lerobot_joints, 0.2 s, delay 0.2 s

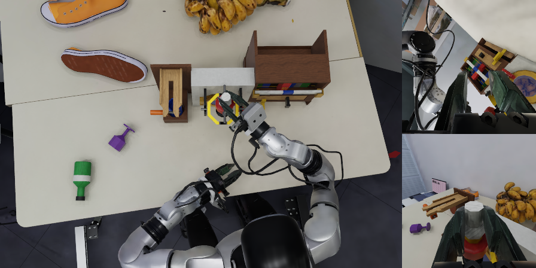R joints -58 -30 18 -23 62 45 -26, 383 4 268, 84 55 0, 55 -84 1, 22. L joints -22 67 -45 -35 93 -9 8, 216 -2 114, 35 -91 -23, 68 42 -60, 31. Camera 140 118 1106, 19 -4 -98, -21 -98 0
{"right_j1.pos": -57.8, "right_j2.pos": -29.9, "right_j3.pos": 18.5, "right_j4.pos": -22.6, "right_j5.pos": 61.9, "right_j6.pos": 45.0, "right_j7.pos": -26.1, "right_grip.pos": 27, "left_j1.pos": -22.1, "left_j2.pos": 67.5, "left_j3.pos": -44.9, "left_j4.pos": -34.5, "left_j5.pos": 92.6, "left_j6.pos": -8.7, "left_j7.pos": 8.3, "left_grip.pos": 37}

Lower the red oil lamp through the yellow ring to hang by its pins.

{"right_j1.pos": -51.8, "right_j2.pos": -29.7, "right_j3.pos": 22.3, "right_j4.pos": -23.0, "right_j5.pos": 55.1, "right_j6.pos": 38.4, "right_j7.pos": -22.2, "right_grip.pos": 5, "left_j1.pos": -22.1, "left_j2.pos": 67.5, "left_j3.pos": -44.9, "left_j4.pos": -34.5, "left_j5.pos": 92.6, "left_j6.pos": -8.7, "left_j7.pos": 8.3, "left_grip.pos": 38}
